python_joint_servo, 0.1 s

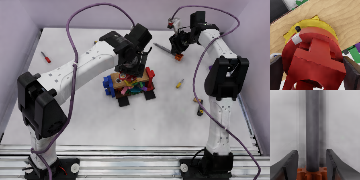R joints 1 146 133 -45 -27 -44, 593 -238 53, 45 46 -77, 78 -63 8, 30. L joints -43 120 112 -57 -13 -25, 369 3 148, 46 -12 -88, -25 -97 0, 62. Camera -2 3 704, 46 -3 -89, 0 -100 3
right.servo_j([0.019, 2.557, 2.322, -0.794, -0.466, -0.769])
right.gripper.move(0.030)
left.servo_j([-0.742, 2.086, 1.954, -0.998, -0.223, -0.433])
left.gripper.move(0.062)

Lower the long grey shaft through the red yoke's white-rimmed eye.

right.servo_j([0.014, 2.554, 2.320, -0.793, -0.466, -0.771])
left.servo_j([-0.741, 2.076, 1.954, -0.996, -0.231, -0.436])
left.gripper.move(0.020)
